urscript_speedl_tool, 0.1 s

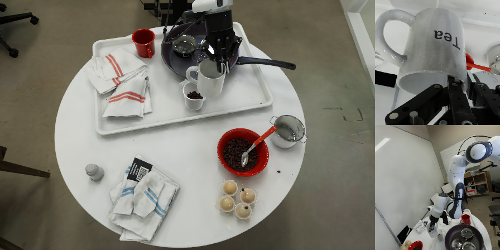R 113 562 478, 17 80 -58, 94 4 33, 10. Camera 769, 1 89 46, 100 -1 0

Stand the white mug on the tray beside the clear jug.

speedl(in_tool([0.043, 0.109, 0.012, -0.06, 0.03, -0.11]), a=5)
rq_move(254)
